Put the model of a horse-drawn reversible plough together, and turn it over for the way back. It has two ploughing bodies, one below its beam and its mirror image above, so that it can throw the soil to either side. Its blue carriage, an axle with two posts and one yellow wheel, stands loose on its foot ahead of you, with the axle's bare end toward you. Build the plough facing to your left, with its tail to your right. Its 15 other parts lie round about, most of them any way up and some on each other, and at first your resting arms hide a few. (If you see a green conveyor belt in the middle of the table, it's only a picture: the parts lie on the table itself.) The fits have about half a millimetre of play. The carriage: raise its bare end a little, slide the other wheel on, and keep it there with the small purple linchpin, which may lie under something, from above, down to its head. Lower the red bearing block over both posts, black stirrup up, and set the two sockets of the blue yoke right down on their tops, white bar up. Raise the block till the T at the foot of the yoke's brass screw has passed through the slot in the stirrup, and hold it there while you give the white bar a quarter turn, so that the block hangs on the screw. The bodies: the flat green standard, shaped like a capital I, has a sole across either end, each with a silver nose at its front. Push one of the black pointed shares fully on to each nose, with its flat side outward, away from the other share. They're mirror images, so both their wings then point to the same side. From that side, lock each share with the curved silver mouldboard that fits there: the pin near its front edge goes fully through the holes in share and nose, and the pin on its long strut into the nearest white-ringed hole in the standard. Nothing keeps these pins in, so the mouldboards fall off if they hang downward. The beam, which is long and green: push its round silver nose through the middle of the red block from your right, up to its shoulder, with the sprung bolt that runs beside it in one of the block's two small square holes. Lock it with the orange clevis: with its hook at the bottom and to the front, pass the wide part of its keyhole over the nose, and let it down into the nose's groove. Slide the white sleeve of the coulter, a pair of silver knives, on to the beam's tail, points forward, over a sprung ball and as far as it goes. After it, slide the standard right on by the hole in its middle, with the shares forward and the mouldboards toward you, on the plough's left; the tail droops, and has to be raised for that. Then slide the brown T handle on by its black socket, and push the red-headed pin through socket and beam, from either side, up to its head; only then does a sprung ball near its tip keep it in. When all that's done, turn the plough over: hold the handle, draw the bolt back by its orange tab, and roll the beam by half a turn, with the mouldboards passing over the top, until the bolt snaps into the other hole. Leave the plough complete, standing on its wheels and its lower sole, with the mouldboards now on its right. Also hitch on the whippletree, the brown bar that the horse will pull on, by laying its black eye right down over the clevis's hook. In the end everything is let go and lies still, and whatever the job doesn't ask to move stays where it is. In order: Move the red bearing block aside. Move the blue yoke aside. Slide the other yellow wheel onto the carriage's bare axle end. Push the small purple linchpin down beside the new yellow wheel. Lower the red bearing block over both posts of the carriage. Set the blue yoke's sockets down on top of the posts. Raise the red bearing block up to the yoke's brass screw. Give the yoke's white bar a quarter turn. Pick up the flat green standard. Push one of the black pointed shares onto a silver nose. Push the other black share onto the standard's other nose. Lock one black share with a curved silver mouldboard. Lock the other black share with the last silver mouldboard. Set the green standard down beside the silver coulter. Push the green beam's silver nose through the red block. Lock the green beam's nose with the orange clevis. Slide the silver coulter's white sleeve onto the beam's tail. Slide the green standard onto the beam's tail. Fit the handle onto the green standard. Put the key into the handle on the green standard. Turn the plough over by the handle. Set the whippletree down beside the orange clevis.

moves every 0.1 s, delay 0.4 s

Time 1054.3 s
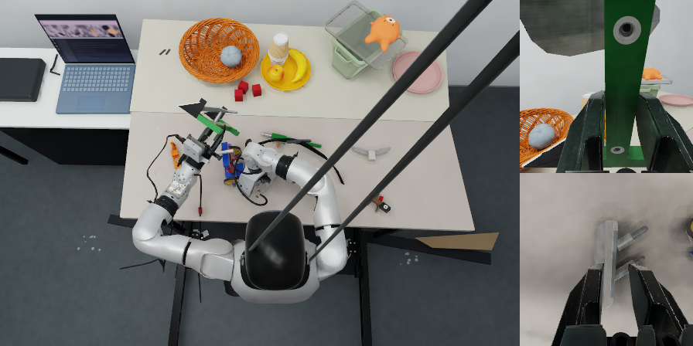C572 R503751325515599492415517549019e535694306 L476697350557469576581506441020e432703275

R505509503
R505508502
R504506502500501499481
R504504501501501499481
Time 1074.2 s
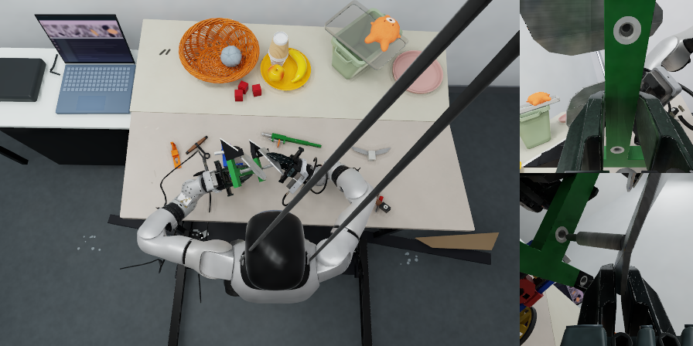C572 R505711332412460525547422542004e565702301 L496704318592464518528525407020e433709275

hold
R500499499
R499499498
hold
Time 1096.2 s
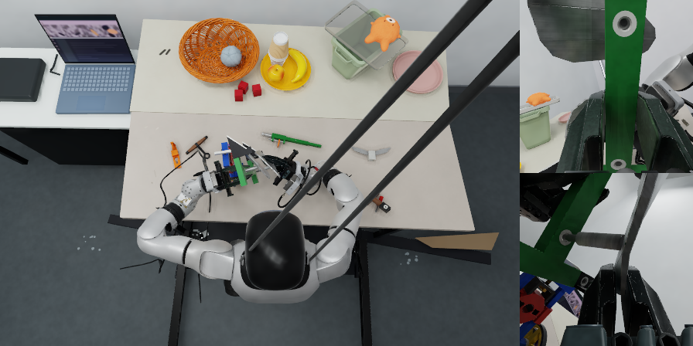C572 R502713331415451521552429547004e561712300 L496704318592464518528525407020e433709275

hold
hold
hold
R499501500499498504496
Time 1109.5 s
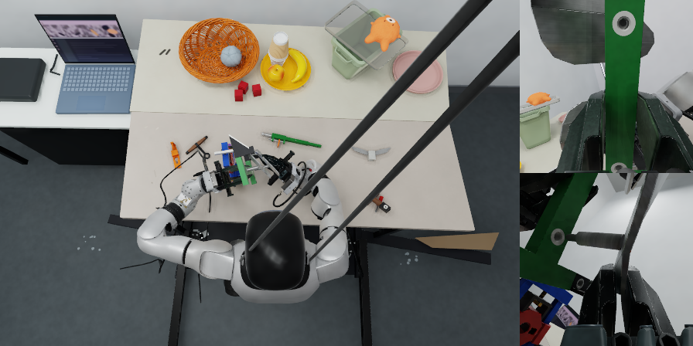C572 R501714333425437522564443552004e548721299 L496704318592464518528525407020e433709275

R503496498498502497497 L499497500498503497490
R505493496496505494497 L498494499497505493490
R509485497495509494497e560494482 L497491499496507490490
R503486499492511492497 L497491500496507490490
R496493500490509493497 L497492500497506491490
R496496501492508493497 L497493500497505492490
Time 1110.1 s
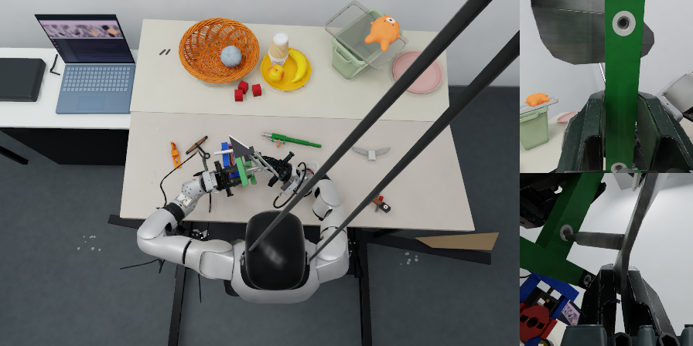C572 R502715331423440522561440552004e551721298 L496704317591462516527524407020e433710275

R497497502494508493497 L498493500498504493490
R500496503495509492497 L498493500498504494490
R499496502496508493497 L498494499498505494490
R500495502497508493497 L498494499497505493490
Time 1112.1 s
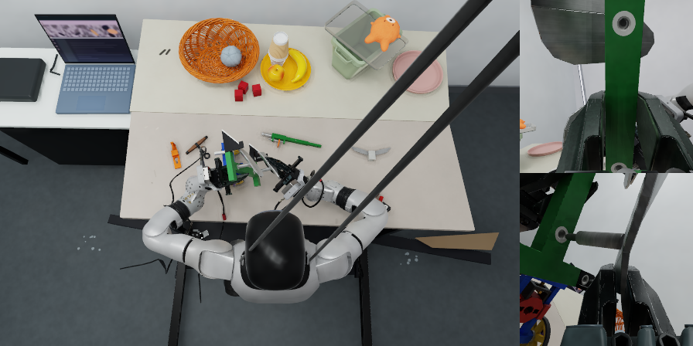C572 R504709329419459543559436550004e576712290 L494698316582444507516511402020e435713277

hold
hold
hold
hold
hold
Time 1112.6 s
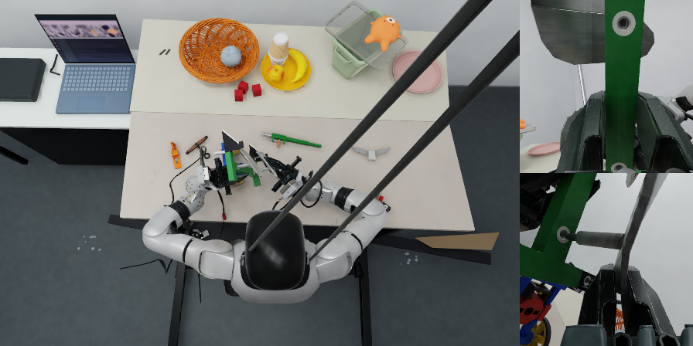C572 R503709329420459544559436549004e575712291 L494698316582444507516511402020e435713277

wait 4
R499500499
R498501499
R498501499
R497502500
R497502499
R496502499
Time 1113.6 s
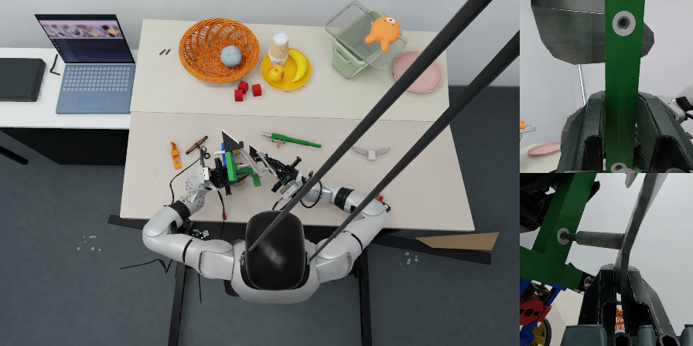C572 R503709329420459544560437550004e575712291 L494698316582444507516511402020e435713277

R497502499
R496502499
R496502499
R496502499
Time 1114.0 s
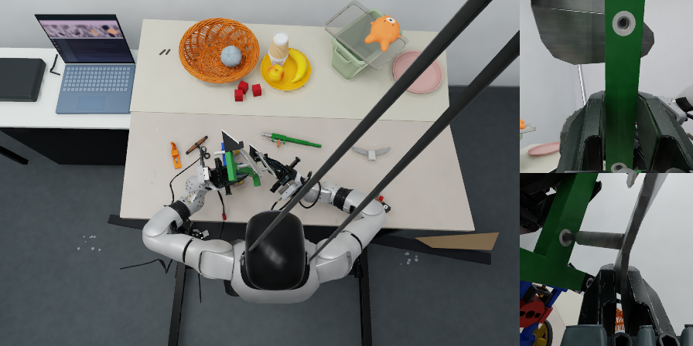C572 R503709329421458544560438550004e575713291 L494698316582444507516511402020e435713277

R498502499
R499501499
R499501499
hold
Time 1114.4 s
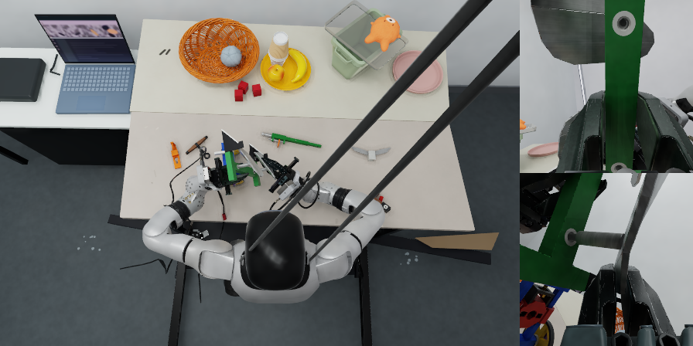C572 R502709329420459544560437550004e574713291 L494698316582444507517511402020e435713277

hold
R498501499
R496502499
R495502500
R496502500
R496502500
R496502500501499499497
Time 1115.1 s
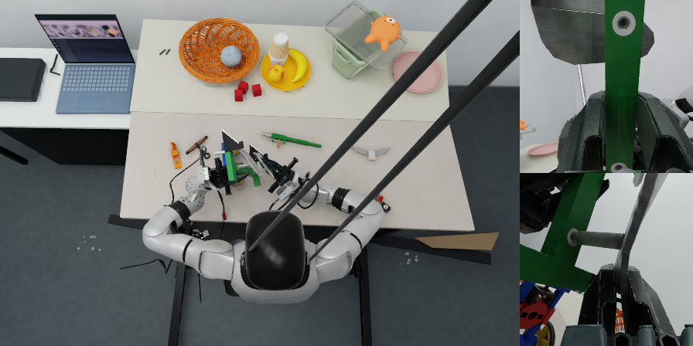C572 R501710328420459544560437550004e574714291 L494698316582444507516512402020e435713277

R496501499
R500500500500500500497
hold
hold
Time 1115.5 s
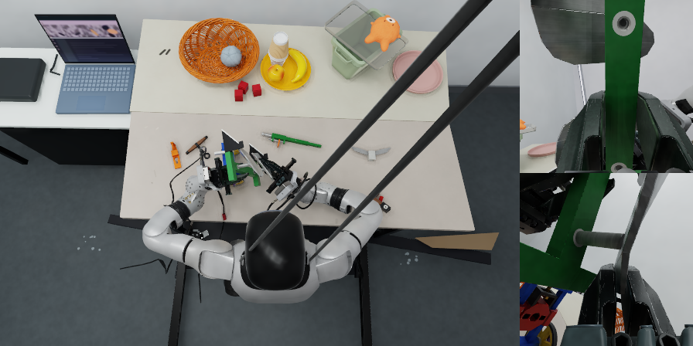C572 R500710329421458544561438549004e573714292 L494698316582444507517511402020e435713277

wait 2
R499500500500500500516
R499500500500500500516
R500500500500499500512
L499500502
hold
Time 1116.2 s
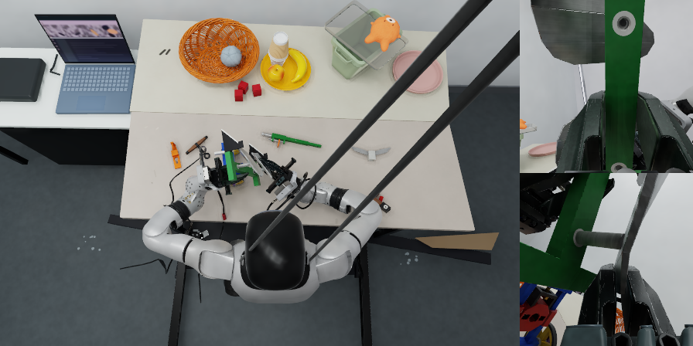C572 R500710329421458544561438549006e573714292 L494698316582444507517511402020e435713277

hold
hold
R502501499
R504502498
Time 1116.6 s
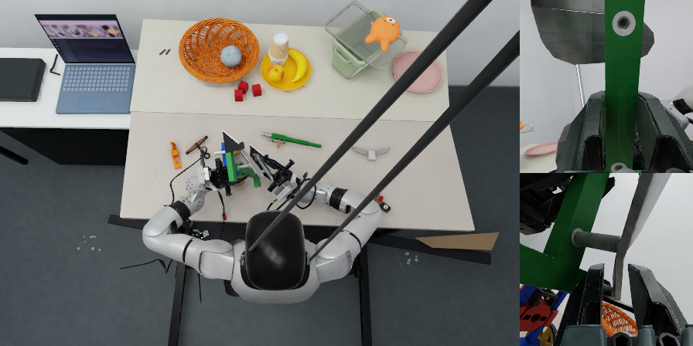C572 R500710328421458544560438550018e573714292 L494698316582444506515511402020e435713277

R514507492
R522513488
R527515484
R526514482
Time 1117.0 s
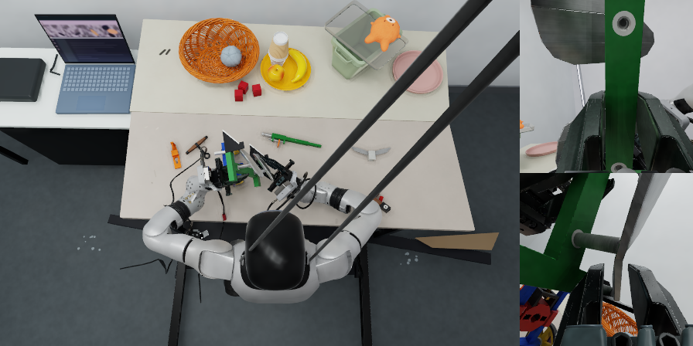C572 R500710328420458544560438550018e573714291 L494698316583444507516511402020e435713277

R518510488
R507504493
R501501498
hold
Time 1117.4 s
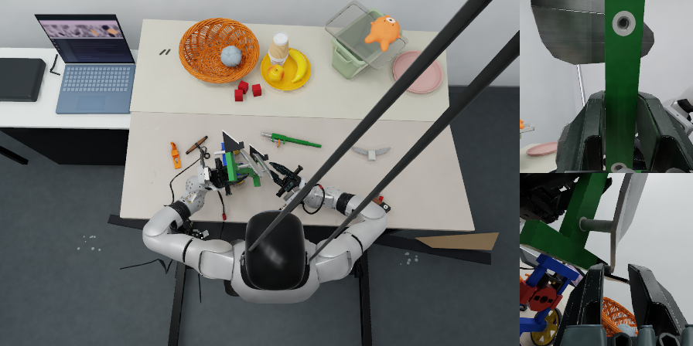C572 R507714325421458544560438550018e577715288 L494698316583444507516512402020e435713277

hold
hold
R506506497492497502500
R511512495484494503500
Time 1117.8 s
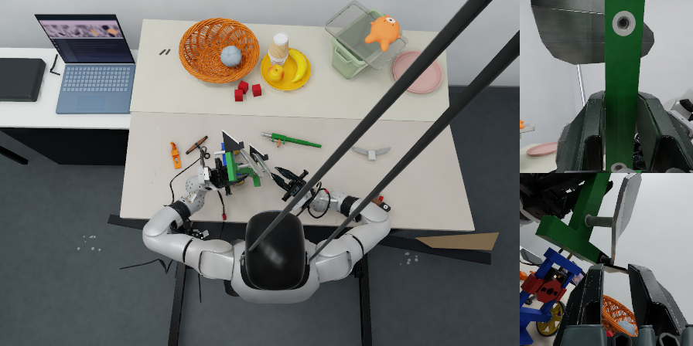C572 R510716323420458543560437550018e579714285 L494698316582444507516512402020e435713277

R507513498473489505513
R499511502466486506513
R493508506462484508508 L502504501511495504490
R492510508460484508500 L505509503522490509490
R492511508459485508500 L508513503530487513490
R493511508459485508500 L508514503532486514490
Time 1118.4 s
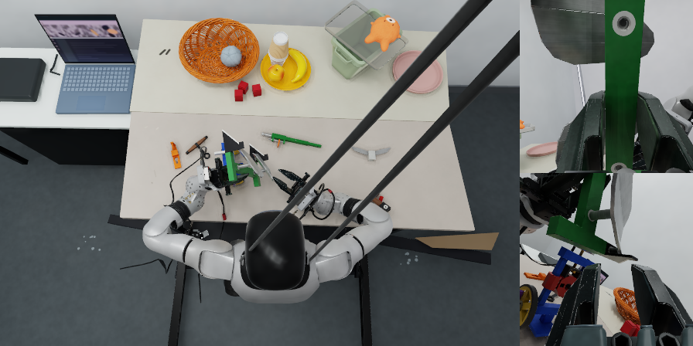C572 R512719321418464544557451566027e579713285 L494698316582444507516512402020e435714277

R494512508459486507500e497490507 L507515503532487514490
R494513508459486507500e500492502 L507514503532486514490
R492511508459485507500 L505509502521491509490
R490507507460483508500 L502504500511496505490
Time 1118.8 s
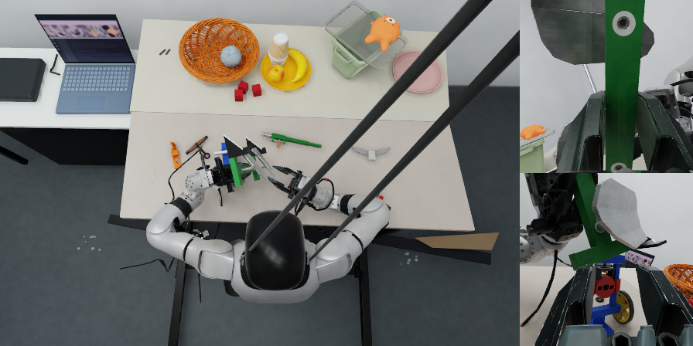C572 R508721323411476539542491590031e576709291 L496701317587451504524536410020e437716279

R490506507461483508500 L500499500503499501490
R490504506462483509500 L500498501
R492498505477488506500 L500497501
R495489505492494504500 L500498501
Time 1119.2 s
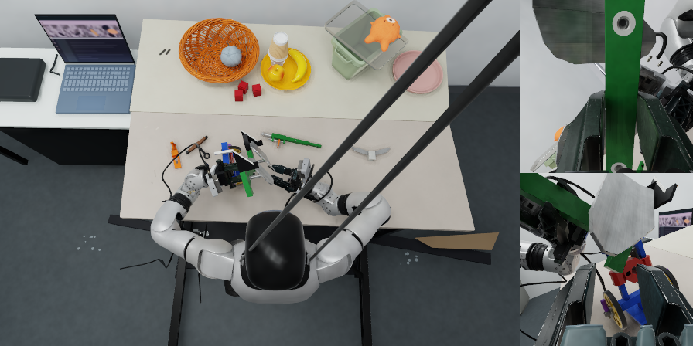C572 R505725325406486532524538589031e576707292 L498706318593464502527565429020e438718281

R498490502 L500498501
R499495501
R499497500
R499498500
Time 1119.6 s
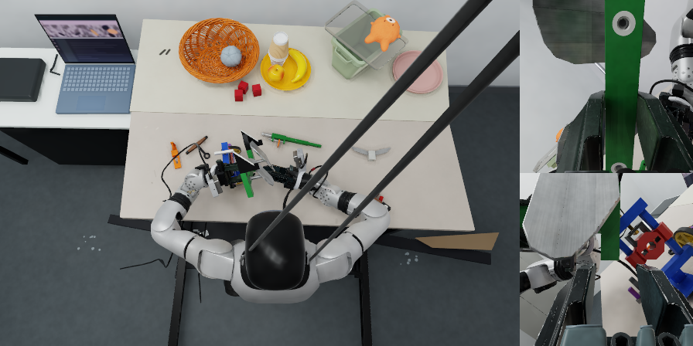C572 R502728326403490522508571569031e577712289 L498706318593464502527566430020e439717281

hold
hold
hold
hold
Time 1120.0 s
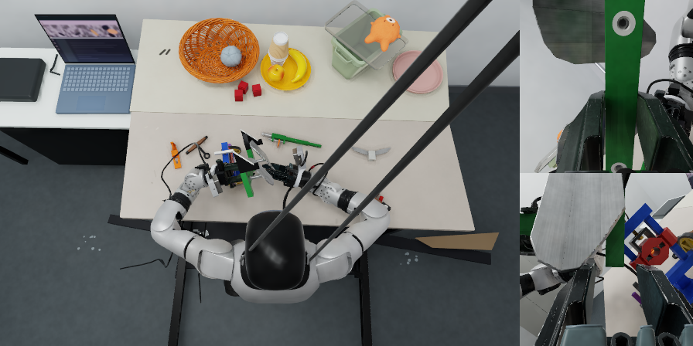C572 R502726327403489521507571570031e577712289 L498706318593464502527566430020e438717282

R497501500500499501500
R495501501500499502500
R496501501
R496500502e497511497
R494499502e497512496
R492498502
R492497503
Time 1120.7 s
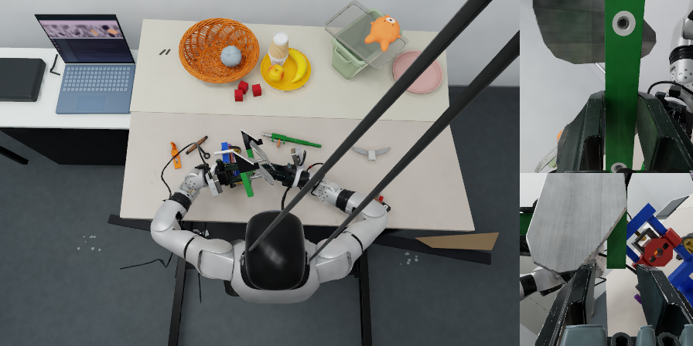C572 R501726327403487520505572570031e576713289 L498706318593464502527566430020e438717282

R492499502
R492498502e494510499
R492498503e494512498
R492497503
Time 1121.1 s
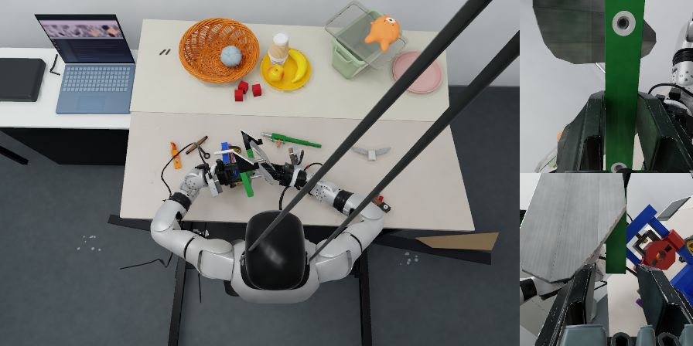C572 R499726327403486520504573569031e575717288 L498706318593464502527566430020e438717282

R495498503501500499469
R498499501501500499469
R499499500501500499482
R500500500501500499484
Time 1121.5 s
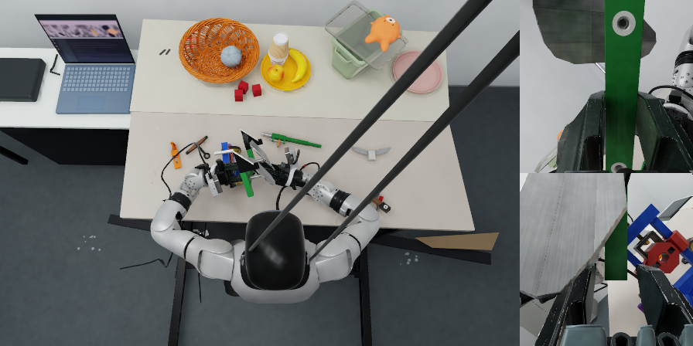C572 R496726328403486520504573568031e573719288 L498706318593464502527566430020e438717282

R500500500501500499484
R500500500501500499484
hold
hold
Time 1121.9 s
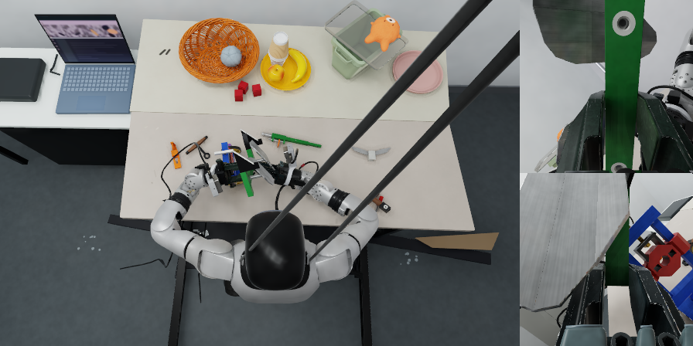C572 R495726328403486520504573569017e573720288 L498706318593464503527566430020e438717282

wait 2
L500500500500500499516
L500500500500500499516
L500500500500500500513
R499496500 L500503501
R499497500 L500503501
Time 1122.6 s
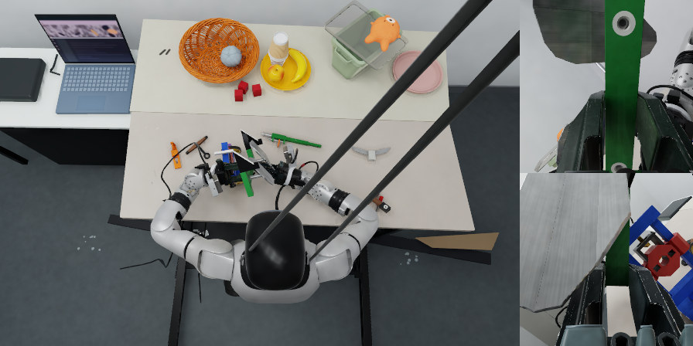C572 R495726328403487520504572569017e573720288 L498706318593464503527566430020e438717282

R499497500 L500503501
R499498500 L500502500
R500498500 L497503500
L495504500
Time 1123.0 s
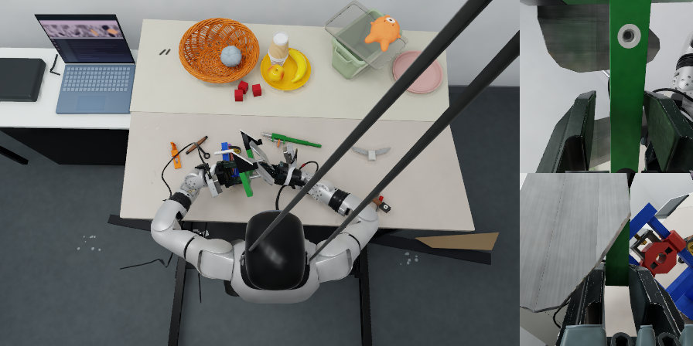C572 R495727328403488520506572569017e573720288 L498705318593462502528566431034e439717282

L487506500
L480508500
L476510501
L475510501
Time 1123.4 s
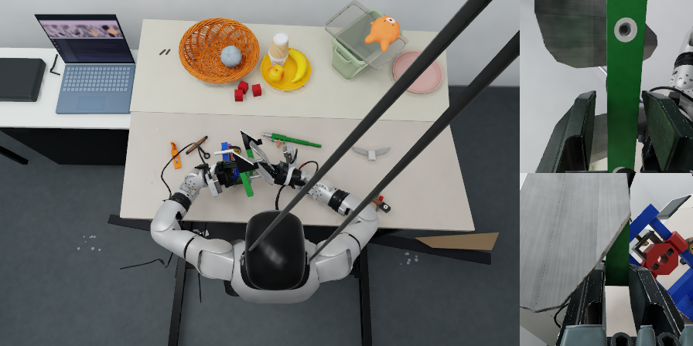C572 R495726328403487520505572569017e573720288 L498706318593464502527566430034e438717281

L475510501
L475510500
L483506501e502509494
L491502501e502507496
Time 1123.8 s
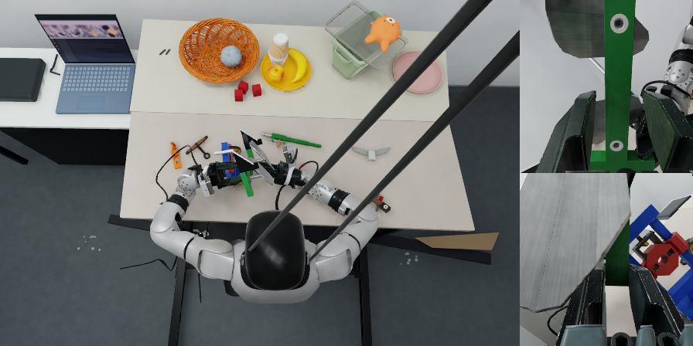C572 R495726328403487520505572569017e573720289 L493708318593464501527566430034e438718281

L498500501
hold
hold
hold
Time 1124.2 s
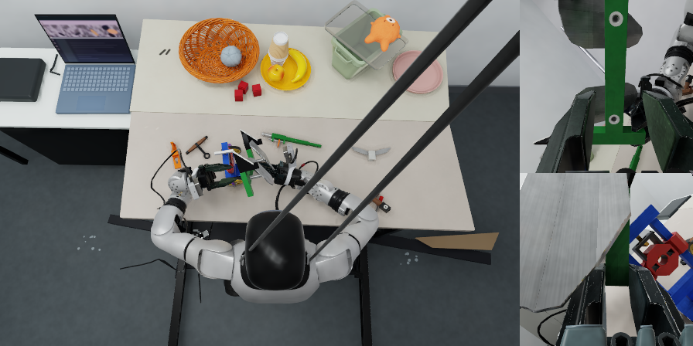C572 R495726328403487520505572569017e573720289 L484711318593463502528566430034e438720279

hold
hold
hold
hold
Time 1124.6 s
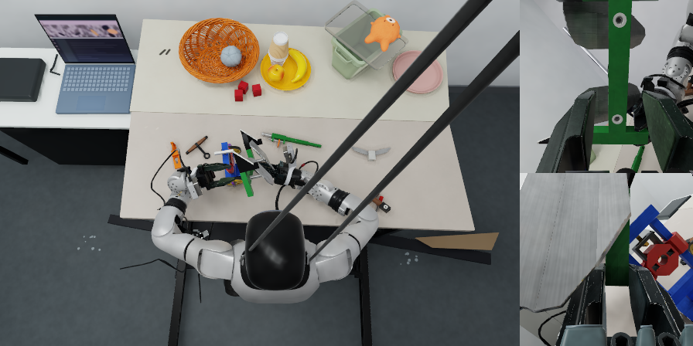C572 R495726328403487520505572569017e573720289 L484710318593462502528566430034e438720279

R512514504500489502490 L515505501498491504540
R525529509499479503490 L530510502495482509540
R522530509497483501490 L543516496495479514533
R514523504496492498490 L548516497495478514514
R506509499498498498490e498507497 L532506499500485509505
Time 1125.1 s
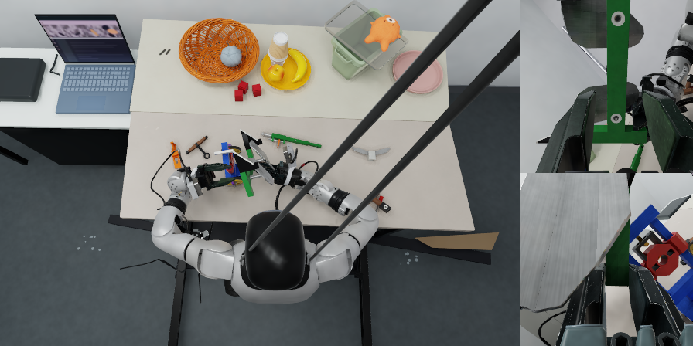C572 R495726328403486518502572570017e572720289 L484711319593463505530565431041e438720278

R500505498e499506496 L516499500503493504500
R500502500 L504497501502498501500
R500502500 L501498500
R500503500 L501497499
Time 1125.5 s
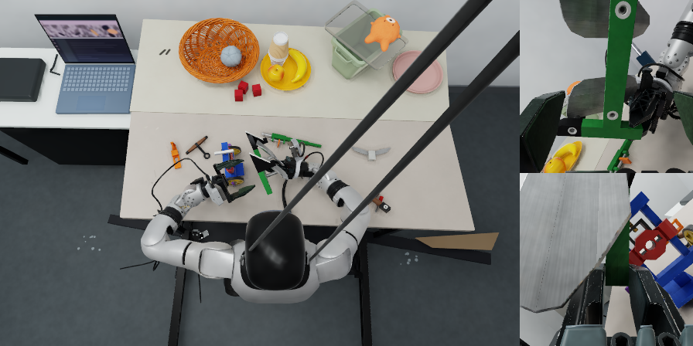C572 R501732331401483502489572569017e567720293 L497716319593478531538564433081e434716272

L501497499
L500497499
hold
hold
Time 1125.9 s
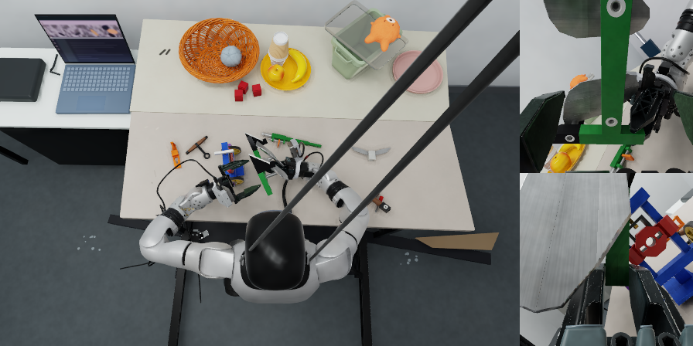C572 R501733330401484502489572568017e567721292 L499717320592480534538566436081e433715271

hold
hold
hold
hold
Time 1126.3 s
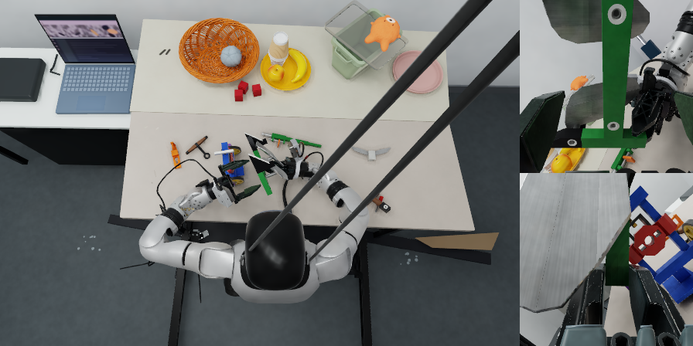C572 R501733330401484502490572568017e567721292 L499716319592480534538567436081e433715271

L503499501501501499460
L505498502501501499460
L505498502501501500468
L506500503500500501488
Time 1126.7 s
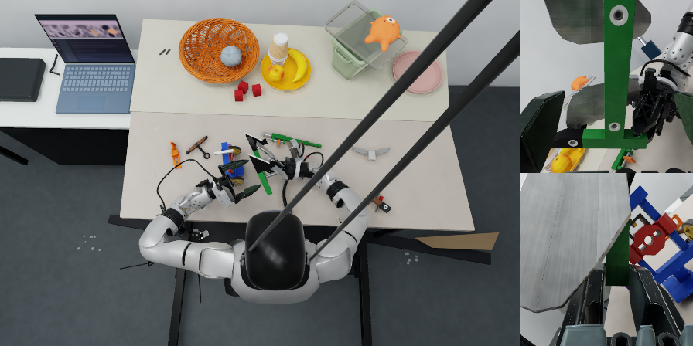C572 R501733330401484502490572568017e567721292 L499716320592480534539566436081e433715271

L507499503
L509499502
L508500502
L508500502
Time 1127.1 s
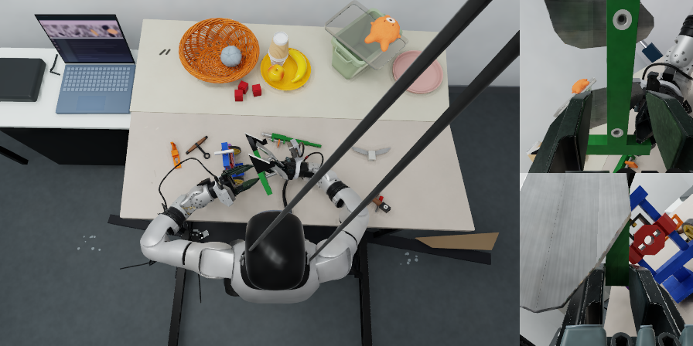C572 R501733330401484502490573568017e567721292 L500715320592478533539567436039e433715271

L508500502
L509499502
L508499501
L508500502
